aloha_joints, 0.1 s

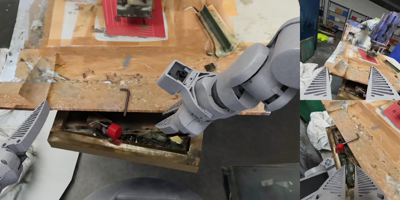R joints -14 -59 -64 -131 90 -71 -17, 406 -39 19, 20 39 -90, 88 -47 -1, 24. L joints 141 -16 -9 -167 -17 30 -12, 355 249 134, 93 -3 -37, 9 -95 31, 119. Camera 43 -23 774, 48 2 -88, 5 -100 0
[2.469, -0.284, -0.154, -2.909, -0.292, 0.528, -0.209, 0.99, -0.251, -1.025, -1.125, -2.293, 1.571, -1.238, -0.302, 0.20]

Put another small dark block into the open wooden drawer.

[2.469, -0.284, -0.154, -2.909, -0.292, 0.528, -0.209, 0.99, -0.221, -1.035, -1.098, -2.283, 1.675, -1.251, -0.376, 0.21]
